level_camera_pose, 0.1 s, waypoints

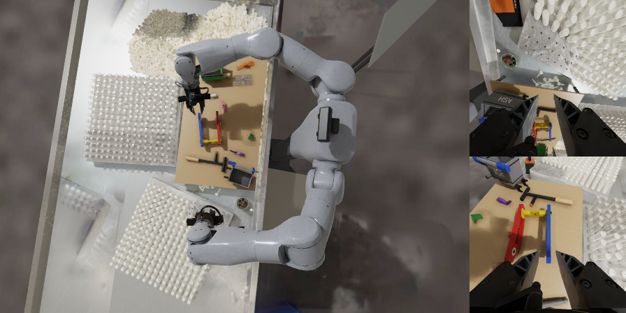R -174 1007 273, 4 81 -58, -100 -1 -10, 27. L -119 935 -165, -3 97 26, -100 -1 -9, 26. Camera 1167, 0 100 7, 100 0 0
R456752318504581442400499490027 L470734209497597526400499491026

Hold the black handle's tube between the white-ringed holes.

R456752318504581442400498490027 L471734209498597525400500492027
